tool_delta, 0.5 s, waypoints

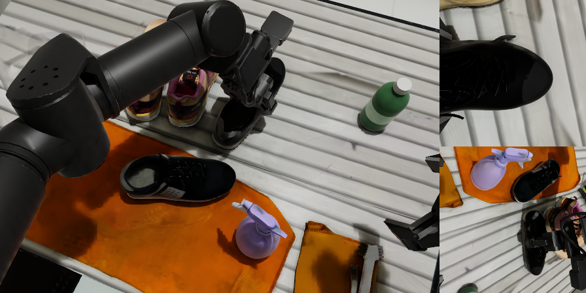R 261 561 132, -45 82 36, 63 0 78, 106. L 62 771 384, 9 98 15, 85 1 -53, 78. Camera 826, 0 94 34, 100 0 0

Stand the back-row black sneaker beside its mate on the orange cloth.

R500500500500500500499 L505501468500500500459
